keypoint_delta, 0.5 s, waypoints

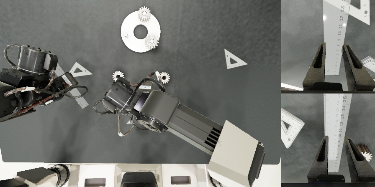R 3 501 -92, -5 100 1, 8 0 100, 27. L -243 494 -56, -1 100 0, 83 1 56, 27. Camera 563, -1 99 -16, 100 1 0

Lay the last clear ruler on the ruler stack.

R497505500502501513500501487 L500496501490501494511501508
